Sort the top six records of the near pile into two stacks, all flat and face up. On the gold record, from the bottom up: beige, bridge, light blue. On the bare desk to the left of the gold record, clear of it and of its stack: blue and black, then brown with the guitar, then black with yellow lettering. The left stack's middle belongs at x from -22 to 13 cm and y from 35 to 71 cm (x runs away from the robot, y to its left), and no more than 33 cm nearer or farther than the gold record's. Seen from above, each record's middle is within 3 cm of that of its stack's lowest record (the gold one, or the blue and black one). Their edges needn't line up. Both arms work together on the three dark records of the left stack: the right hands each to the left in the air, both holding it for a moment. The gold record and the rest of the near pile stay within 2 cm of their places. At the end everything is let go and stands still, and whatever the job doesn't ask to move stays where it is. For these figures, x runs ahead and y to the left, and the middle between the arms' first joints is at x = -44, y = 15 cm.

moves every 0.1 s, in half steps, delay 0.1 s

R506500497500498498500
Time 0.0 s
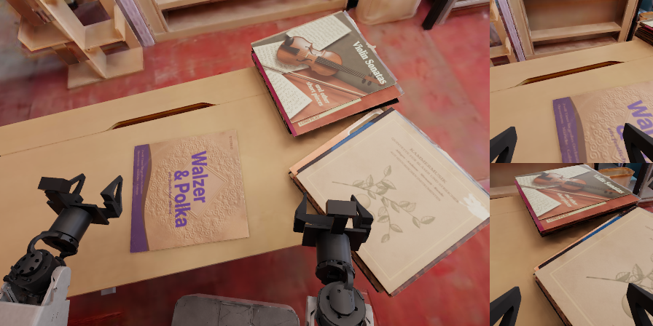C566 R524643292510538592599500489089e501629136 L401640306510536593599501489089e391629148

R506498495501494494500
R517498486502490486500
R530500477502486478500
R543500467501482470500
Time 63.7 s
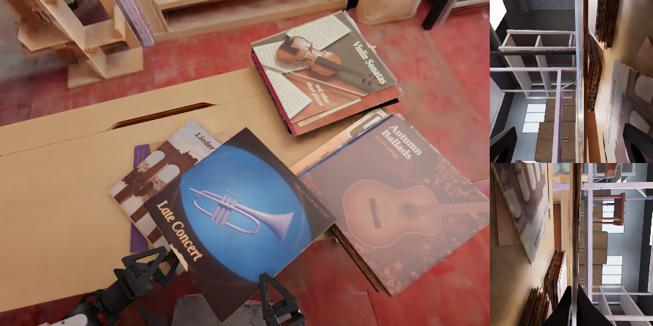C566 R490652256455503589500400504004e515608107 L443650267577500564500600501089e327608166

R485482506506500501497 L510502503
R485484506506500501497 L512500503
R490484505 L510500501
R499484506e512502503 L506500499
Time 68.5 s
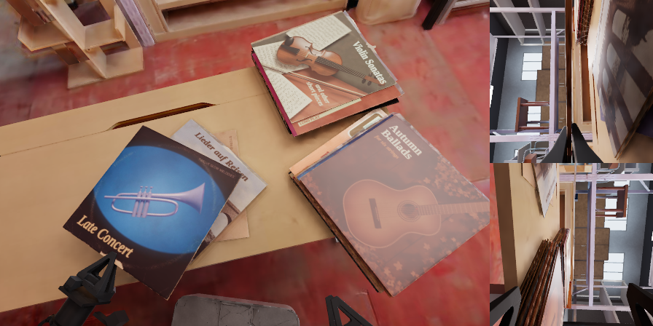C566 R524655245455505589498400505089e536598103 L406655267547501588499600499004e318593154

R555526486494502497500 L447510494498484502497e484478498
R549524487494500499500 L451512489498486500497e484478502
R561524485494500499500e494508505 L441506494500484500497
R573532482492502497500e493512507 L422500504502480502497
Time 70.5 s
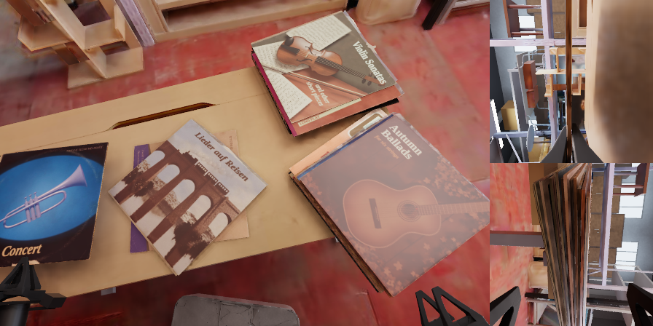C566 R575671249462514592496401513089e550607119 L347661265490503599500600497004e325586136

R532512559 L443520490494482499497
R524506558500502498500 L461522494492488499497e530514481
R513504551 L470510501496492498497e534518480
R504506540e529500529 L482508500496494498497
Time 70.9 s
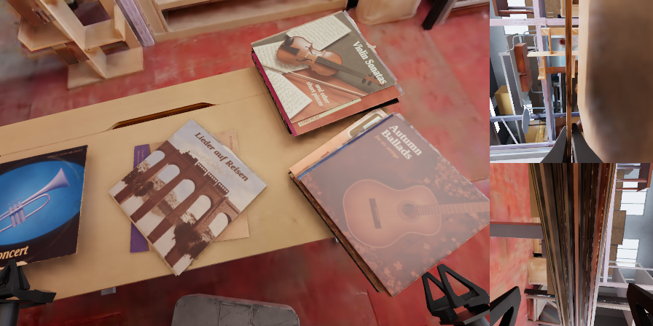C566 R580672260463514592495401513089e556609127 L337665264479507598501600493004e331589131

R501510530e535492522 L496516498494498499497
R507510523 L498510502496500500497e513508495
R512504521 L494504505498500500497e517510492
R506502519 L496500504498500500497
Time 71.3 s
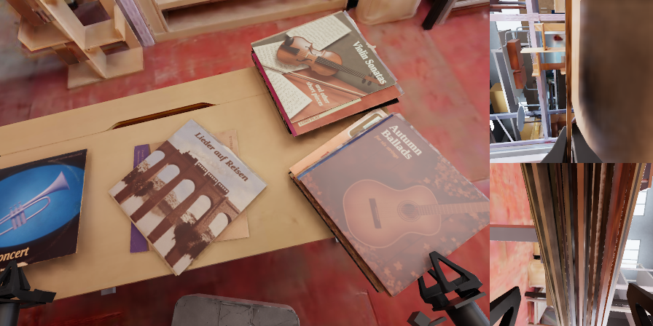C566 R579674265463514592496401513089e560609131 L336668264478512597502599489004e335591129

R503504514e519492510 L498502502
R505508512e521490510 L498502502498500500497
R505508512 L498502502e513508495
R505506513 L498504502498500500497e517508492
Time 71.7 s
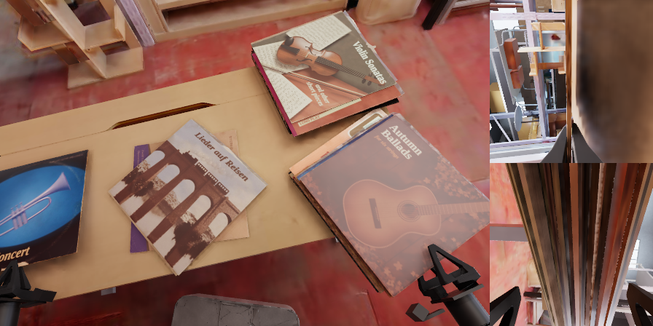C566 R579674269463514592496401513089e562609134 L336669264478514597502599487004e337592128

R505504508 L496498502
R506506501 L496498502
R504508498 L496494504
R504508498 L496494504
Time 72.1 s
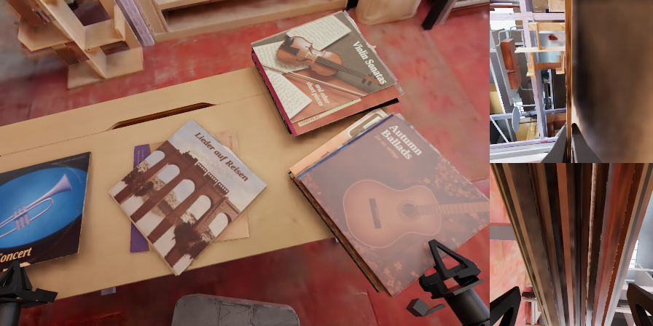C566 R579673271463513592496401513089e562610135 L336670263478515596503599485004e338593127

R504508496 L496494504
R504508496 L498496504
R504506498 L498498502
R502504498
hold
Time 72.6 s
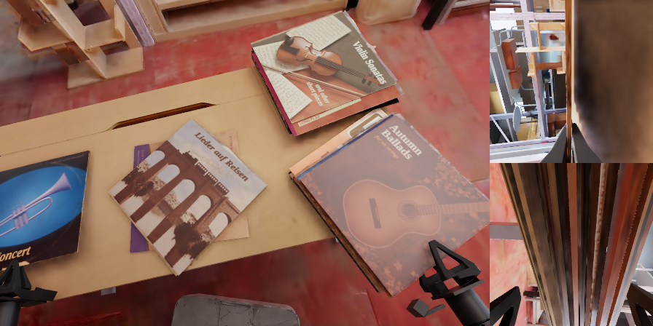C566 R580674270463514592496401513089e562610135 L336669264478514596502599486004e338593128

hold
hold
R500518500 L500500502496500498540
R500536500 L498500504492500497540
R500548502 L498504504485500496540
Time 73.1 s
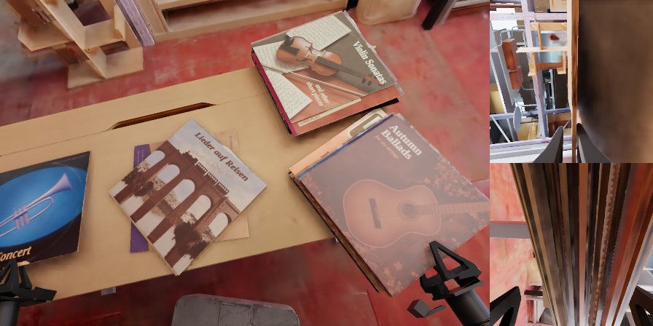C566 R580676270463515592495401514089e562610136 L336668265478514596503599486021e338593128

R499544506 L496506504483500496540e498492496
R505532493e507502511 L496508502479500496540e499492494
R509530475494500497500e512490497 L498508502479498496531
R507530471492500497500 L504510500477500494514
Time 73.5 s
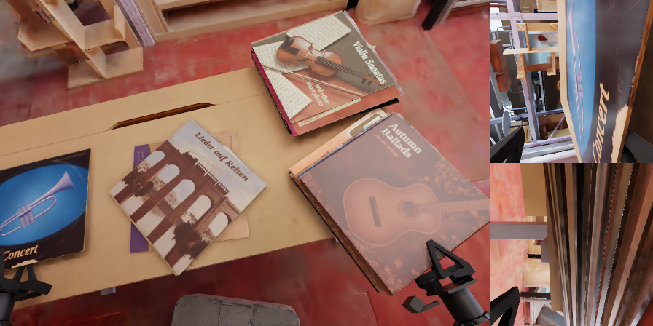C566 R581679272464509593498400509091e562612140 L335668268478524595505597476080e336592128

R505530473490500497500 L500512502477500494500
R502528480490500497500 L494508505477500496500e496494498
R500528482492500497500 L496506504477500496500e506502495
R500528484492500497500 L504506483479498494500
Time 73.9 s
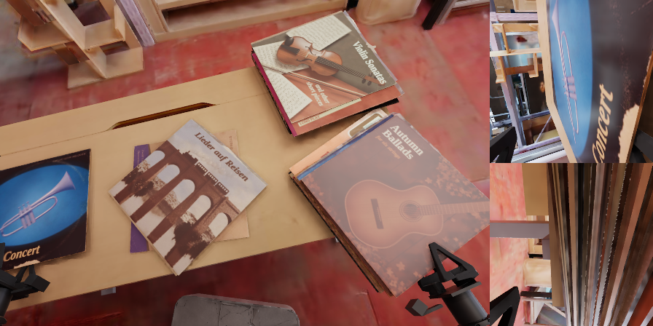C566 R582679270463510593497400509091e563611139 L334668269479538590507593463089e335590128

R500528484492500497500 L512512463477500492500
R500526484492500497500 L514512444483498494500e629534430
R498526484492500497500 L517516432487496493500e653536427
R502526478492500497500 L523508449496500496500e631530446
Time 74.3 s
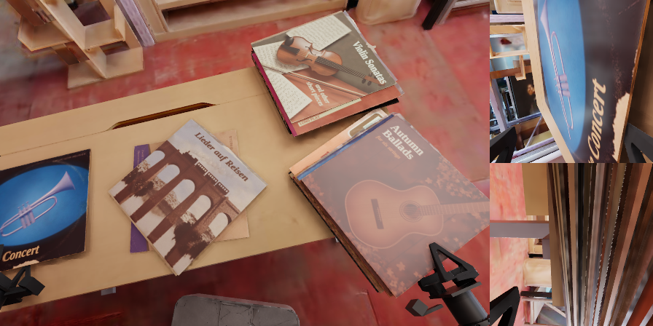C566 R582679270464510593497400509091e563611139 L335668266481547586508588454089e347593122

R505526471492500497500 L529498467502504498500e610524460
R507526467492500497500 L544486481510510499500e587516471
R506526465492498497500 L556474496516516498500
R506526465492498497500 L544476501514514499500
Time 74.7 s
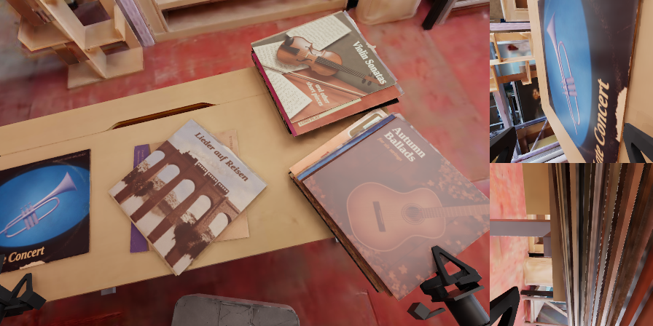C566 R583679268464510593497400509091e564610138 L341665261485541590505591459089e364597115

R506526465492498497500 L532486501508512499500e546512493
R506526465492500497500 L515502494e564522495
R504526465492500497500 L507510489
R504526465492498497500 L507514493496496496500
